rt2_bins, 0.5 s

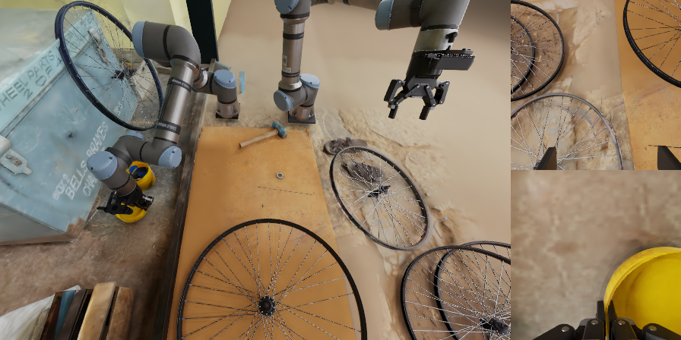R 686 -484 31, 0 0 -100, 1 -100 0, 5. L 534 406 447, 47 2 -88, 1 -100 -1, 88. Camera 1025 -19 831, -58 -1 -81, -6 100 3

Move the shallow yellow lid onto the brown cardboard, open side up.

0 128 128 161 128 128 128 255 128 128 128 128 128 128 0
